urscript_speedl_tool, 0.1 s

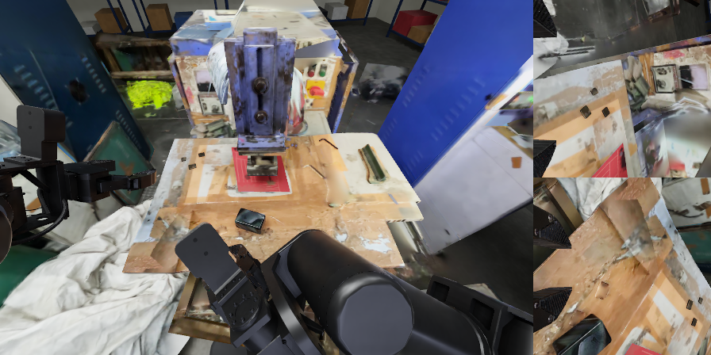R -93 440 127, -40 75 53, 73 -9 68, 44. L -320 366 328, 18 60 78, 97 2 -23, 105. Camera 482, 0 78 63, 100 0 0

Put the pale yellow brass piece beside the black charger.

speedl(in_tool([-0.120, -0.126, 0.017, 0.20, -0.21, 0.37]), a=5) # right
rq_move(169) # right
speedl(in_tool([0.000, 0.000, 0.000, 0.00, 0.00, 0.00]), a=5) # left
rq_move(0) # left
